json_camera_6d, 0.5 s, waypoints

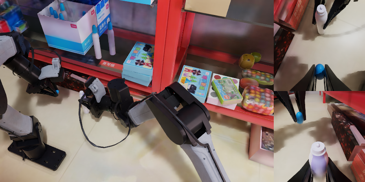R -202 31 865, -89 -13 43, 40 -67 62, 22. L -298 3 832, 47 55 69, 6 76 -64, 16. Camera 736, 0 -68 -74
{"right": {"position": [-0.202, 0.031, 0.865], "rotation": [-0.207, -0.729, -0.653, 0.397, -0.673, 0.625], "gripper": 0.022}, "left": {"position": [-0.298, 0.003, 0.832], "rotation": [0.882, -0.343, -0.323, 0.060, 0.762, -0.645], "gripper": 0.016}}

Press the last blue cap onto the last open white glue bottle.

{"right": {"position": [-0.202, 0.035, 0.870], "rotation": [-0.210, -0.728, -0.653, 0.391, -0.675, 0.626], "gripper": 0.000}, "left": {"position": [-0.243, -0.031, 0.795], "rotation": [0.585, -0.565, -0.582, 0.101, 0.762, -0.640], "gripper": 0.000}}
